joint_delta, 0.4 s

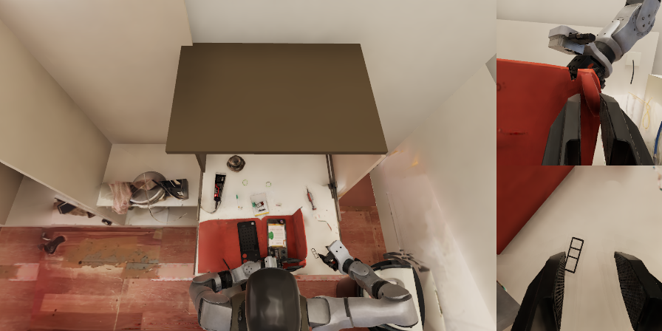R joints 8 -114 52 -22 73 -29 15, 180 -226 50, 51 47 -72, 64 -77 -5, 36. L joints -27 26 -75 3 -33 -37 -16, 134 -123 108, 10 -95 29, -99 -7 8, 12. Camera 56 59 1055, 43 -1 -90, -1 -100 1

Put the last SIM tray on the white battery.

R514519516497455481463495 L500505496500503508500488
